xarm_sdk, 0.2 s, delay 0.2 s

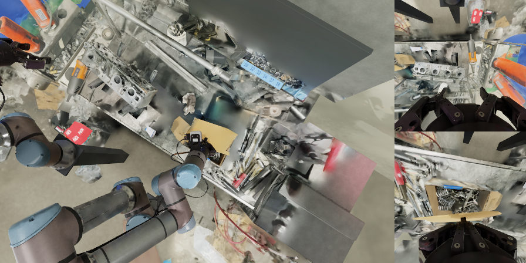R 449 -306 147, 52 8 -85, -14 99 1, 0. L 371 339 421, 51 -1 -86, 1 100 -1, 88. Camera 362 -325 1170, 10 7 -99, 54 -84 0
right.set_servo_cartesian([448.5, -306.2, 147.0, 179.6, 31.8, -172.0])
right.set_gripper_position(5)
left.set_servo_cartesian([371.4, 338.9, 421.3, -179.6, 30.4, 179.7])
left.set_gripper_position(850)

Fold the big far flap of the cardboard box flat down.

right.set_servo_cartesian([435.4, -309.6, 116.1, 179.7, 31.8, -172.0])
